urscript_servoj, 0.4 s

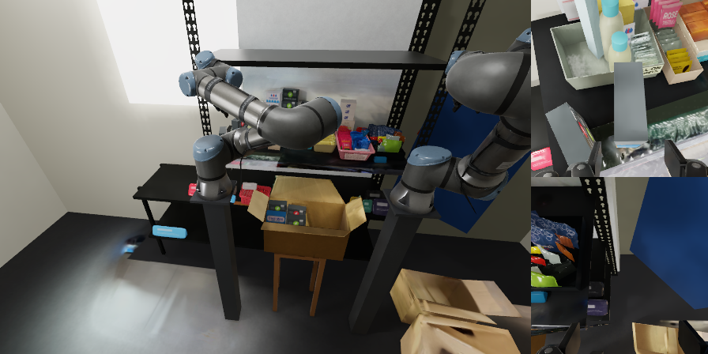R joints -119 -53 -129 -64 104 -26, 257 -622 295, 45 2 -89, -1 -100 -2, 88. L joints -35 -28 -141 -92 61 72, 299 370 228, 47 -16 -87, -33 -94 0, 59. Camera -798 95 629, 83 9 -56, 10 -99 0
servoj([-2.0778, -0.9287, -2.2569, -1.1184, 1.8121, -0.4519]) # right
rq_move(0) # right
servoj([-0.6031, -0.4907, -2.4617, -1.6047, 1.0704, 1.2538]) # left
rq_move(83) # left

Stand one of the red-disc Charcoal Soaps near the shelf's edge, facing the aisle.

servoj([-0.9187, -0.7458, -2.5783, -1.0778, 1.1433, 0.9100]) # left
rq_move(82) # left
